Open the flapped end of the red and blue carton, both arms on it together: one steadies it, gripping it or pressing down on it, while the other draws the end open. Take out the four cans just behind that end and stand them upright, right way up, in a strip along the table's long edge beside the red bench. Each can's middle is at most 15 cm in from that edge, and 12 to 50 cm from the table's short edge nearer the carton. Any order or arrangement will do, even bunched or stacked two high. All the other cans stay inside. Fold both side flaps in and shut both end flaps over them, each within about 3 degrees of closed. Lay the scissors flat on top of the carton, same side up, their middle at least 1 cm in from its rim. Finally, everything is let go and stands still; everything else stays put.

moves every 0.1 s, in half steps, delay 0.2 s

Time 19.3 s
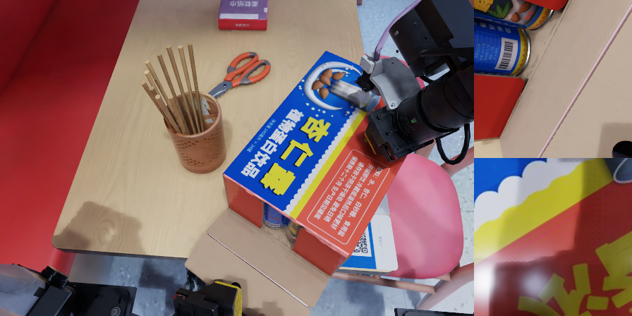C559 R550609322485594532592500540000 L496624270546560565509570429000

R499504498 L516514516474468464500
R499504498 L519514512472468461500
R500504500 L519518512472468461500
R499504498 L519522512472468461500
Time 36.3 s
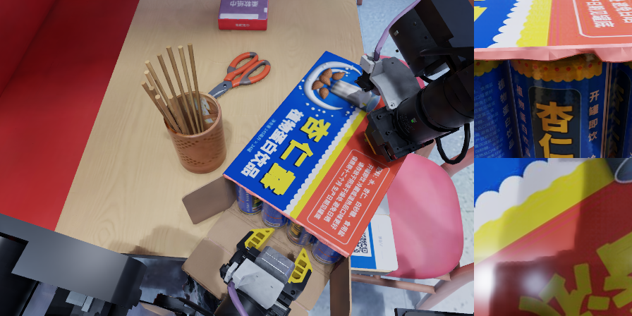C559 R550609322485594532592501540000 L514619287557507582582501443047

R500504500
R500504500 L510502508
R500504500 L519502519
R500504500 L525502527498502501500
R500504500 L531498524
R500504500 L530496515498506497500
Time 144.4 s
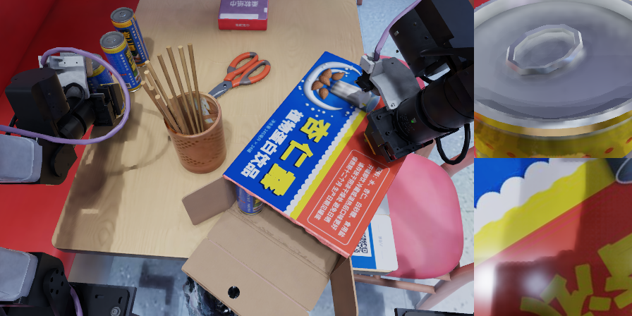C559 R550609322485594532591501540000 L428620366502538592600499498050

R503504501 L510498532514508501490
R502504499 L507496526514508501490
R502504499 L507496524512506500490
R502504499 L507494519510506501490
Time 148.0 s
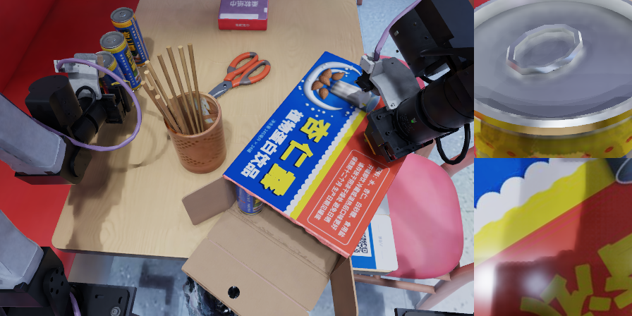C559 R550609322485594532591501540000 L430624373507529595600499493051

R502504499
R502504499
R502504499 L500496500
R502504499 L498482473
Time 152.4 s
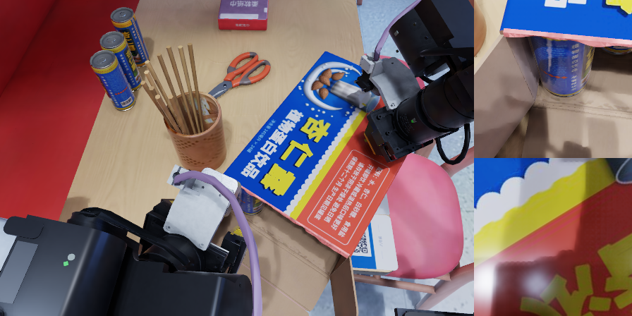C559 R550609322485594532591501540000 L490605289529568568590504457059

R502504499 L530540515538464489500
R502504499 L523528519533470489500
R502504499 L515526528532472488500
R502504499 L507516535529474487500
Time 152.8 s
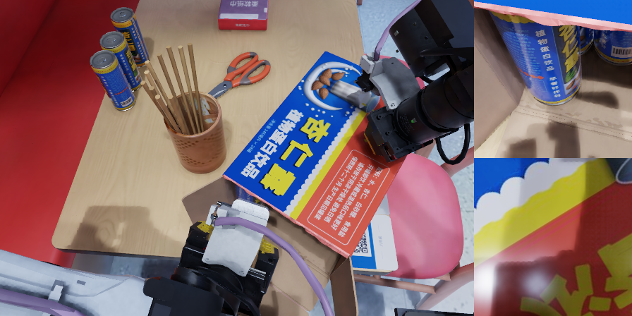C559 R550609322485594532591501540000 L497615287518559579595511471059

R502504499 L508518540531476489500
R502504499 L503516536526480493500
R502504499 L498506536524482493500
R502504499 L499496533520484490500
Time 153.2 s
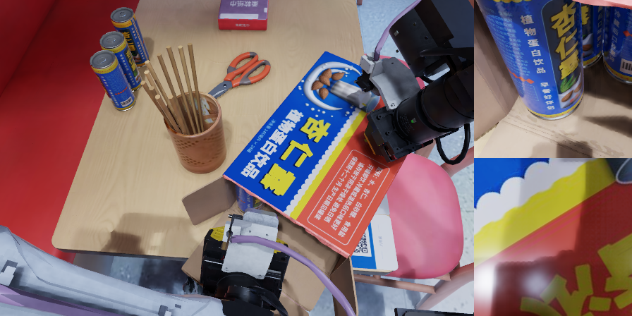C559 R550609322485594532591501540000 L499622291510550586598509484059

R502504499 L498494532520486490500
R502504499 L497496530517488494500
R502504499 L495498526517490497500
R502504499 L497498525518490499500
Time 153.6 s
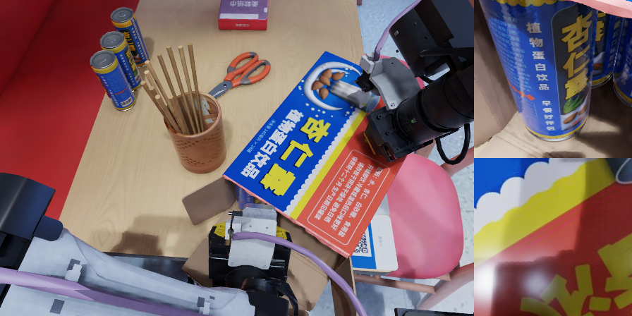C559 R550609322485594532591501540000 L500624294505546589600503492059

R502504499 L494496525516490500500
R502504499 L495496522514492501500
R502504499 L490492518514496503500
R502504499 L489490513513498506500
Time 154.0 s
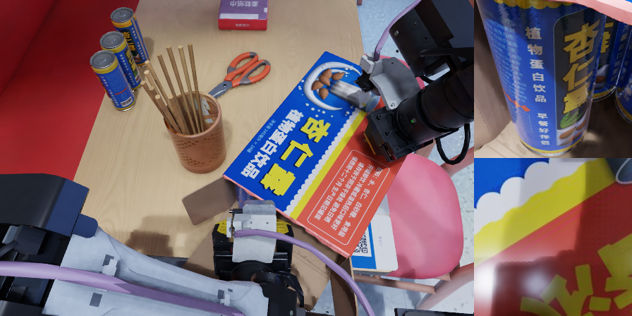C559 R550609322485594532591501540000 L501625297502544590600499498059

R502504499 L490490511513500506500
R502504499 L489490509512500509500
R502504499 L489492509512500509500
R502504499 L489492509511500510500
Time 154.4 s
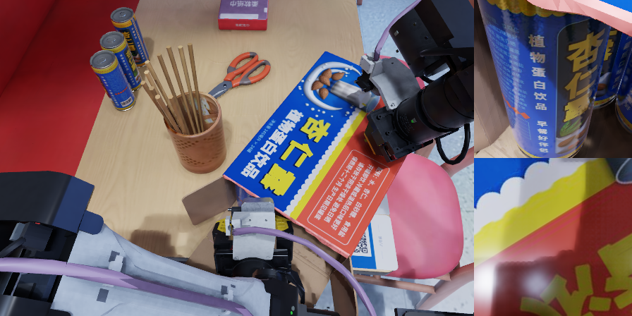C559 R550609322485594532591501540000 L501625298502543590600497500059

R502504499 L490492506511500510500
R502504499 L491492505507500508500
R502504499 L493494504503500505500
R502504499 L497498502
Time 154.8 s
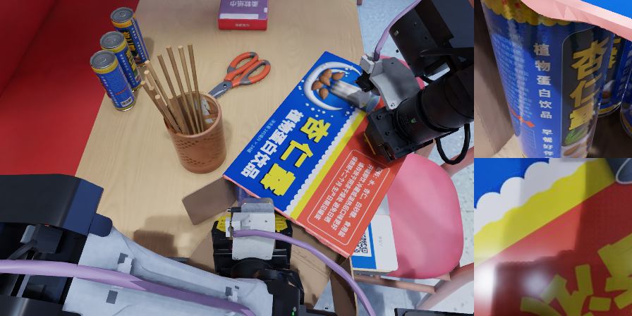C559 R550609322485594532591501540000 L501625299501539592600499500059

R502504499
R502504499
R502504499
R503504501 L502500515
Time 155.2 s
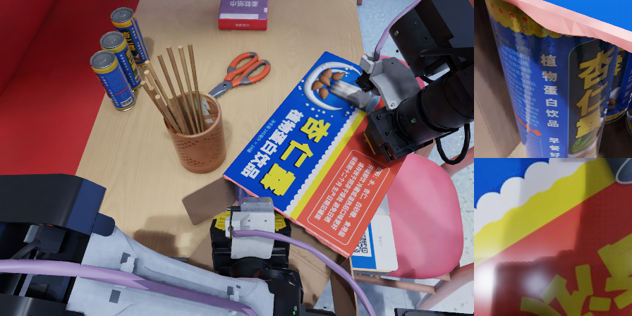C559 R550609322485594532591501540000 L500624299500538593600501500059

R503504501 L503500533
R502504499 L504500542499502498500
R502504499 L508496540
R502504499 L514490524499508494500
R502504499 L519488516500508493500
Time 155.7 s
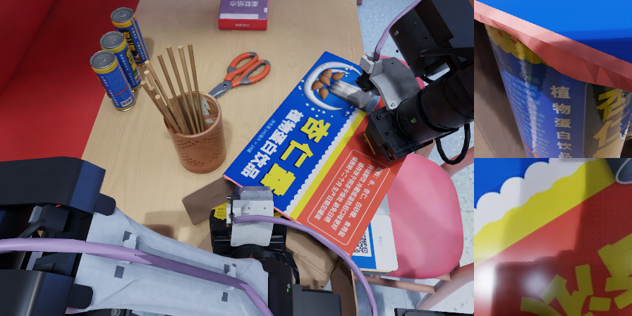C559 R550609322485594532591501540000 L499626303497538592600504502059

R502504499 L515492514500506493500
R502504499 L512492512500504493500
R502504499 L508492514500502493500
R502504499 L508490514500502493500
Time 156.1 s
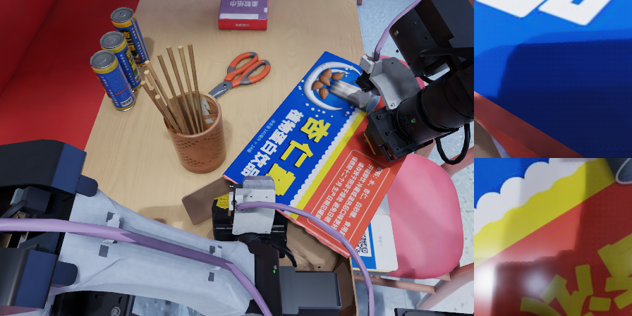C559 R550609322485594532591501540000 L500625307499539592600504499059

R502504499 L507490512500502493500
R502504499 L505492513500502493500
R502504499 L505492516499502491500
R502504499 L503492517500502493500
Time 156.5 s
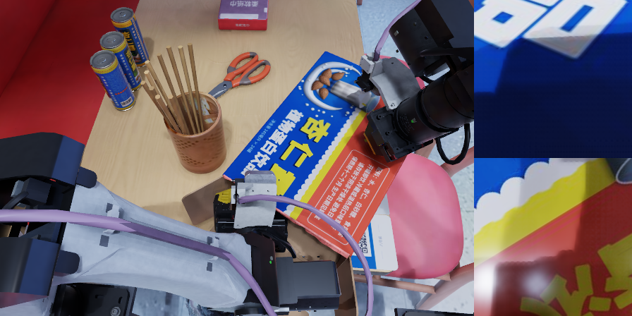C559 R550609322485594532591501540000 L500626310499539592600505499059

R502504499 L502492515500500493500
R502504499 L498492513500498493500
R502504499 L497492511501498495476
R502504499 L497492511500498493476
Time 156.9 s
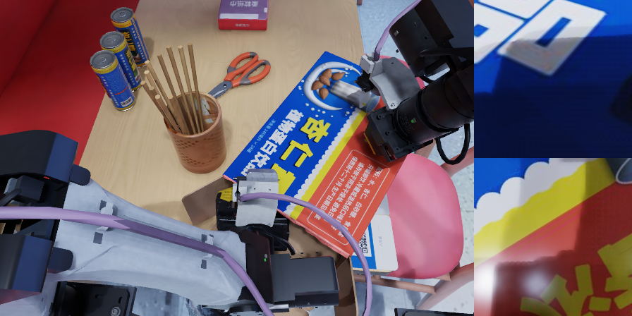C559 R550609322485594532591501540000 L502626310501539592600504497059

R502504499 L501492509499498491485
R502504499 L502492508499498491485
R502504499 L502492508499498491485
R502504499 L502492508500498493490
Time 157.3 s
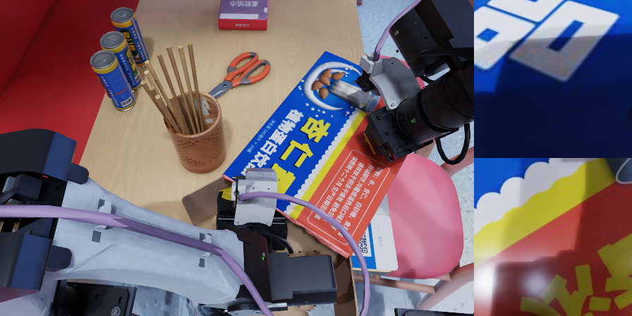C559 R549609322485594532591501540000 L501626311501539592600505497050

R502504499 L501492509500498493490
R502504499 L501492509500498493490
R502504499 L501492509500498493490
R502504499 L501492509500498493490
R502504499 L501492509500498493490
R502504499 L501492509500498493490
R502504499 L501492509500498493490
R502504499 L494492494500502493490
R502504499 L488492479500508493490
R502504499 L484492465500512493490
R502504499 L479490454500516496490
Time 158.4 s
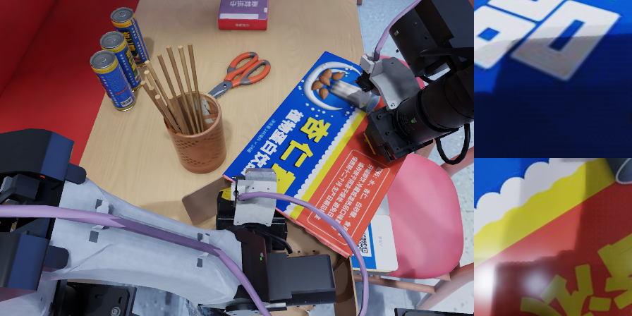C559 R549609322485594532591501540000 L501626310502539592600503497050

R502504499 L480490447500520496490
R502504499 L483490445500522496490
R502504499 L488488449499522494490
R502504499 L498488466499514491490
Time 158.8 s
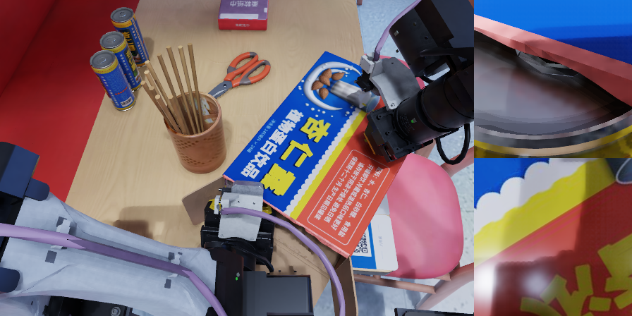C559 R549609322485594532591501540000 L496626305509539592599504489050

R502504499 L501488471499512491490
R502504499 L502488473499512491490
R502504499 L501488471499514491490
R502504499 L504486472499512491490
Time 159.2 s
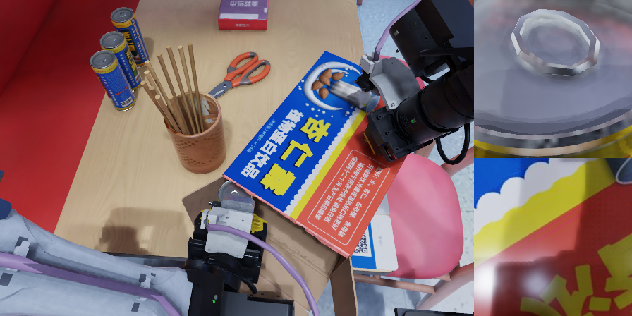C559 R550609322485594532591501540000 L494626300515539591598505482050

R502504499 L505486474501512490490
R502504499 L507488473501512490490
R502504499 L502488473501512490490
R502504499 L506486480500508488490
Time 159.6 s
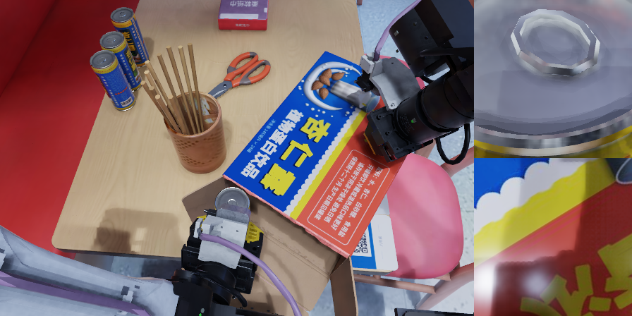C559 R549609322485594532591501540000 L493626296520540590597505476050

R502504499 L508486486500506488490
R502504499 L508486490500504488490
R502504499 L508488490500502488490
R502504499 L510486489500502488490
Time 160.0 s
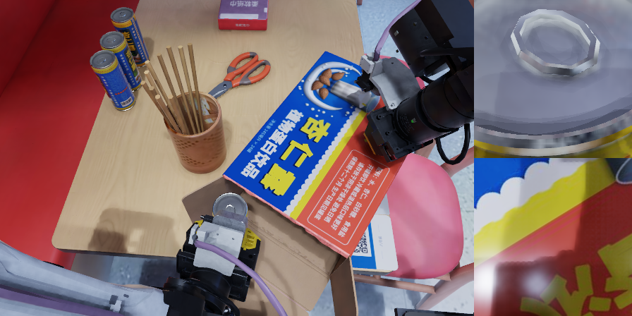C559 R549609322485594532591501540000 L492626295523540589596505473050

R502504499 L511486491499504491490
R502504499 L509488492499502491490
R502504499 L507490496500502493490
R502504499 L505496497
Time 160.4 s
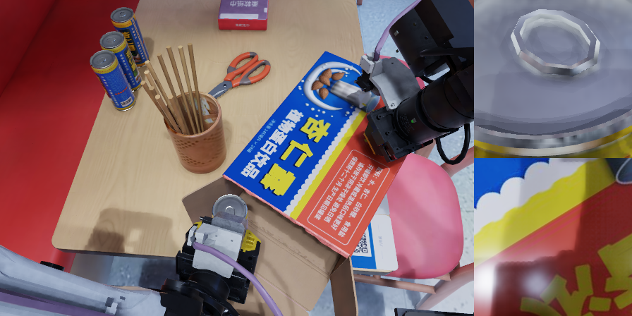C559 R549609322485594532591501540000 L493625294524540589596503472050

R502504499 L503498501
R502504499
R502504499
R502504499
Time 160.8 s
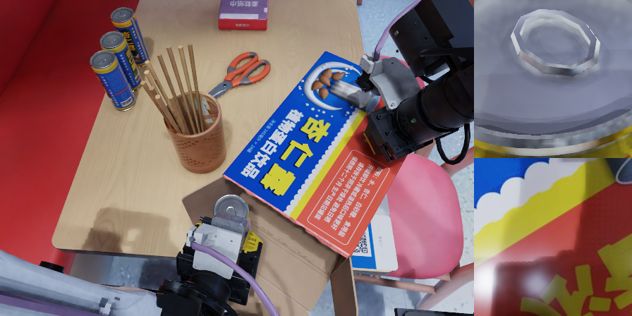C559 R549609322485594532591501540000 L493624293526539588596501472050

R502504499
R502504499
R502504499
R502504499
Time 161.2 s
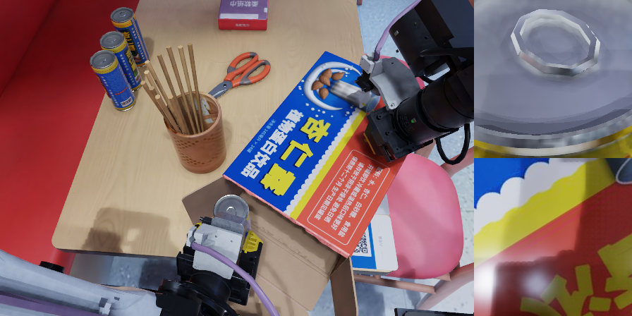C559 R549609322485594532591501540000 L494624293526539588596501471050

R505484492 L503468493502504499490
R507464484 L509436488502510499490
R510454478 L508410486502514499490
R509444476 L509400483501516502490
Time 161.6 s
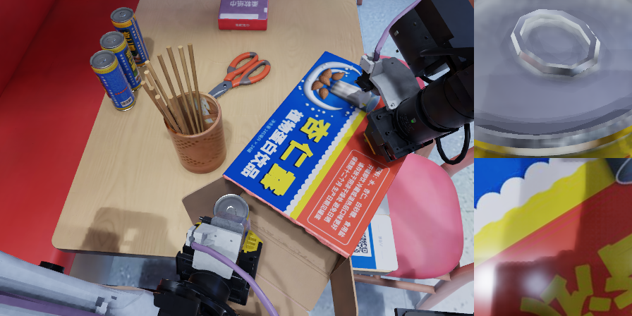C559 R550609322485594531591501540000 L493623293527539588596501470050

R505434481507500503500 L507402484502516503490
R500434493513500506500 L504436488502512508490
R498438485516504507500 L497440490502514511490
R501448474517506509500 L491434493502514511490
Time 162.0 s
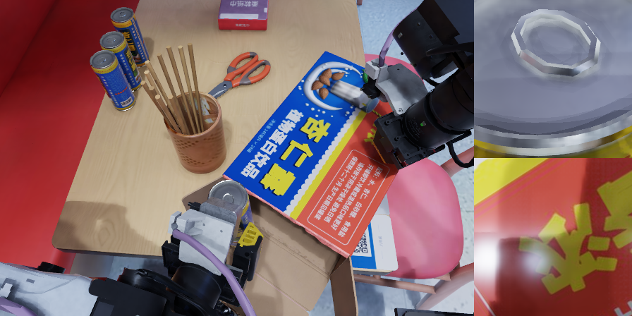C559 R552607317488596525591501540000 L494607291535538586593497464050

R502452464517508509500 L489416493500518507490
R504460472516508507500 L497430490497514502490
R506472464512512504500 L488436496496514505490
R508478455512514504500 L479442501496514509490
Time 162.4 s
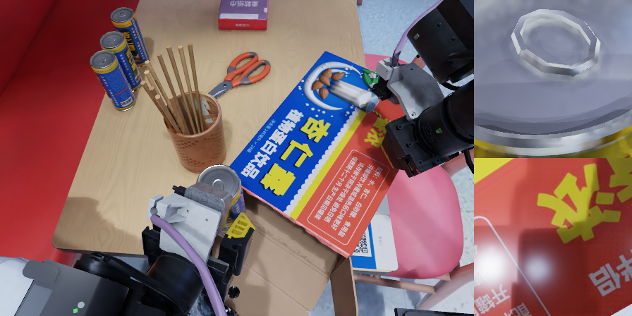C559 R552603313487595528592501540000 L492598291538537585591500459050

R511482444513516506500 L471434506495516508490
R513478441516518507500 L462434518495512503490
R513478441516520507500 L454444528495508503490
R513480443515520505500 L454460532494504506490
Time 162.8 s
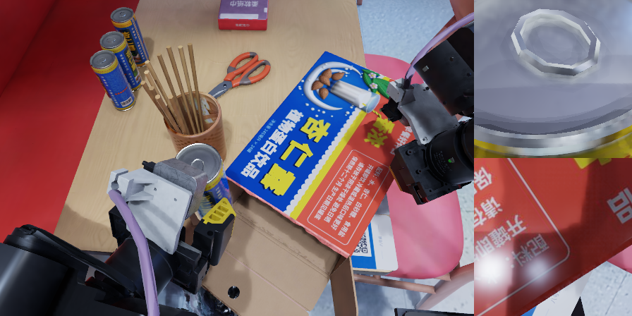C559 R553603303488595530593500536000 L486586292543536583589501454050

R510486447513522506500 L454478537494500506490
R508490451513526506500 L455490541491494505490
R504494453513528506500 L452498545492490502490
R506490471513526506500 L473506528493496504490
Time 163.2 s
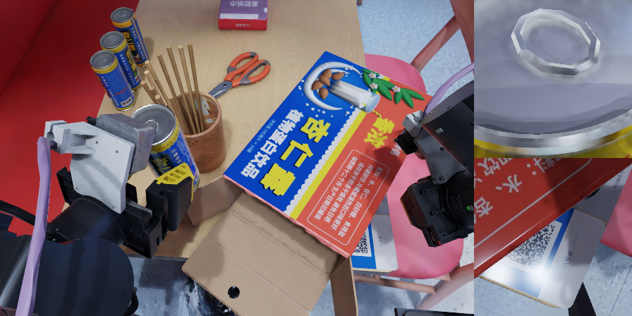C559 R554603292489593534595499532000 L475579300540535585590501457050

R501494474514528508500 L477520528493494504490
R492500472515532510500 L476524533491490501490
R484506461515530510500 L467530546492484498490
R488498477513530511500 L484518531493490492490
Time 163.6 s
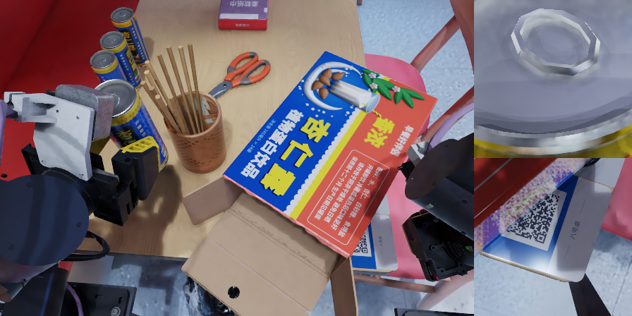C559 R553605285492593536596498526000 L466578307531535588594502466050

R488500479514536512500 L490516530494492490490
R481506476516538511500 L491518536495490487490
R474514464516534511500 L477528547496484486490
R480506479513532513500 L491516536498492485490
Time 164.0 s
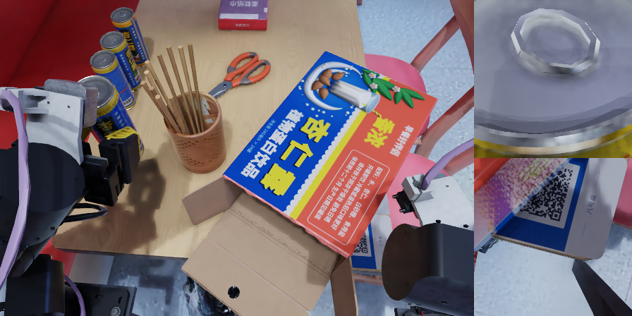C559 R550608277495592540598497519000 L455584314514538591598507482050

R478502483512534516500 L499514533499498482490
R470500478513530518500 L498514539502498480490
R460504468514526515500 L485524549502494480490
R467498480510522517500 L501512537503500482490
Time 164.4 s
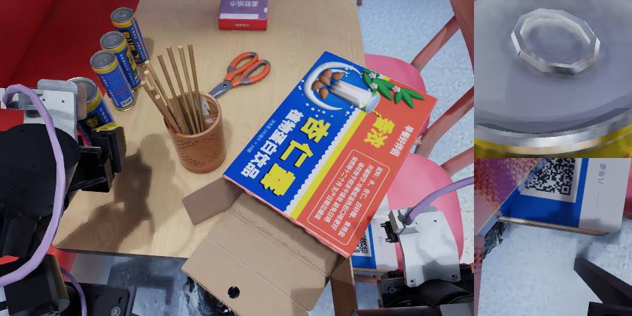C559 R547613270502590543600494508000 L446591320500540592600508496050

R453488488508518521500 L511506542508508481490
R438476493506514522500 L512504551511510479490
R427474490506508517500 L499512561511506479490
R419474497504504519500 L500510570512510481490
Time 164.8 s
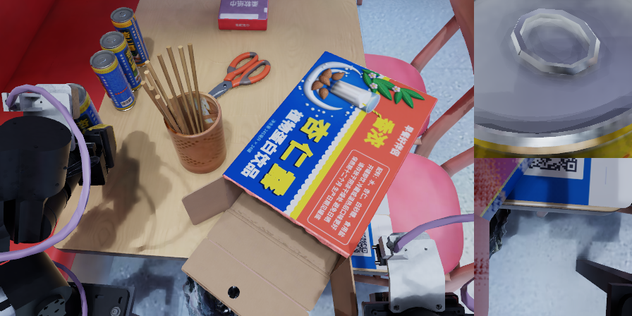C559 R543617266507588546600493500000 L438598325490542590599509507050

R419474505504502519500 L511504580515520479490
R422474510504500519500 L518496580518524480490
R422474526505500516500 L523488589523534479490
R425474538505498513500 L528480597527540479490
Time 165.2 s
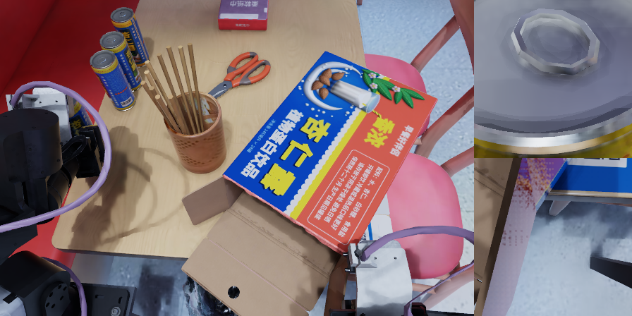C559 R535617264506588546600494498000 L429608330482547587598510515050

R433472540504496511500 L528468593530540480490
R441472554504494511500 L534468596534544482490
R449472566504494511500 L540468597537548485490
R459472560506494510500 L539458588538544486490
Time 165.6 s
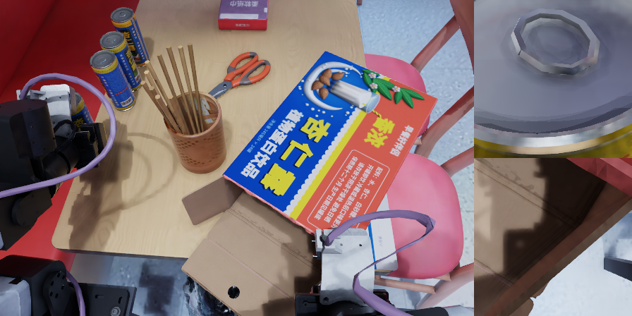C559 R526617268506589546600496495000 L424619340487555583599507511050

R470472555508492509500 L540460579539536488490
R480472549508490509500 L545456571540530490490
R487472548508492509500 L543464568538526489490
R489472539509494511500 L538462552533522489490
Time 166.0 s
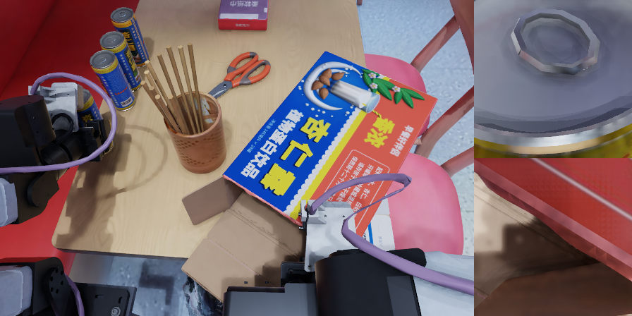C559 R523617276506589545600496494000 L424625347496554584600504502050

R494470532509494511500 L535472539527520491490
R496470528509494511500 L535480530523520491490
R499470529508496509500 L533486532520520490490
R500472528508496509500 L532490525517520490490
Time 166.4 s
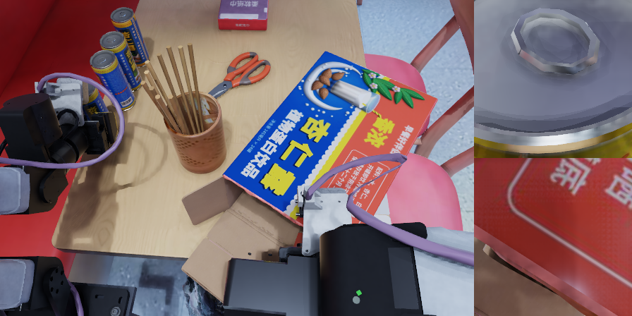C559 R523618280506589545600496496000 L424626352497548587600504501050

R503472528509498507500 L533492520514520492490
R505474527510500505500 L534498514511520491490
R505474527512500504500 L534504510509520492490
R505474527512500504500 L533508508508518490490
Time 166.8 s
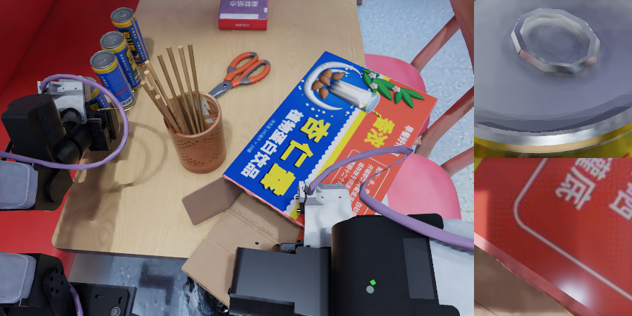C559 R523617281502590543600498498000 L424626355498544590600504501050

R505474527512500504500 L533510504507518491490
R505474527512502504500 L532508502504518491490
R505474527514502503500 L531508500499518491490
R505474527514502503500 L529508499499518491490
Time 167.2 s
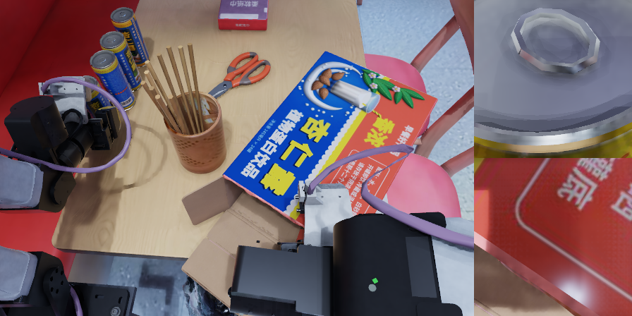C559 R523617281502590543600499498000 L424626357498540591600504501050

R505474527514502503500 L531508500499518491490
R507476526514502503500 L532508499499518491490
R506476525513502502500 L532508499499518491490
R506476525513500502500 L527508498498516492490
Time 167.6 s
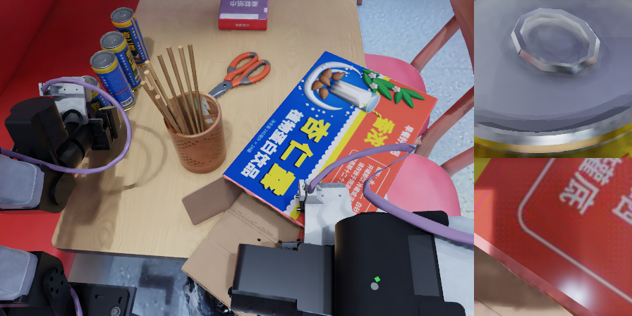C559 R522617281501590543600500498000 L425626357498540592600504500050

R507478524512500500500 L523508496499514494490
R507478524512500500500 L519508496497512495490
R507478524514502501500 L514508496497508495490
R507478524514502501500 L510508497495504496490
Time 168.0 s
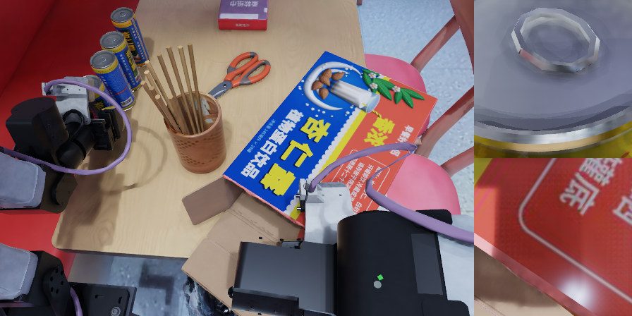C559 R522617281500591542600500498000 L427626357503539592600502495050

R507478524514502501500 L505508497
R507478524514502501500 L501508497
R507478524513502499500 L498508497
R507478524513502499500 L498508497
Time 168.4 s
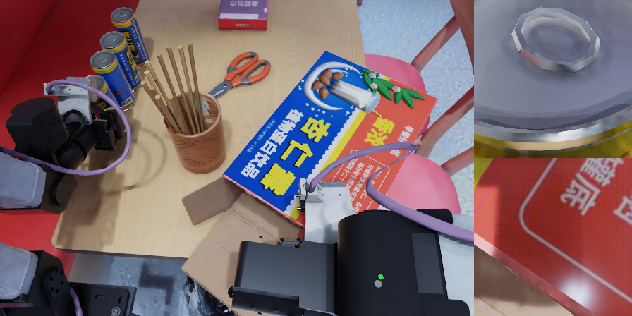C559 R522617281500591542600501498000 L428626357506538592600501493050

R507478524514502501500 L498508497
R507478524513502499500 L501508497
R501478502518496499500 L501508497497500499517
R492480479522492501500 L500508496497500499517
R492488460529486501500 L496494470494500501514
R490500445525484503500 L489464451500498504500
R496504458517490506500 L490450460506498506500
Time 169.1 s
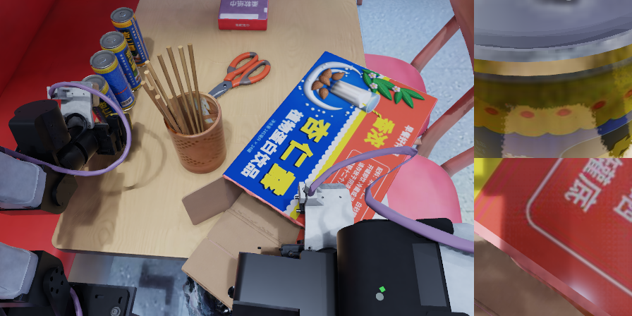C559 R522616280500588548600500502000 L429630355508545589600498492066

R495510461520490509500 L499450463507506508491
R497518455523486512500 L506468459496514509491
R495528442527476514500 L518472445493524511477
R494532440529474517500 L530466438496532512482
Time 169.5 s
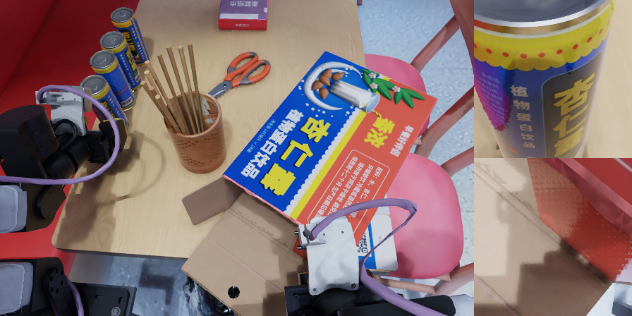C559 R523618273496582557599497512000 L430624347511545588599497489060

R493534446530472522500 L541474433492538514473
R492536449529472525500 L549480431490542515482
R489522462519482524500 L536482455494532513490
R486520464517482525500 L540474457494534513485
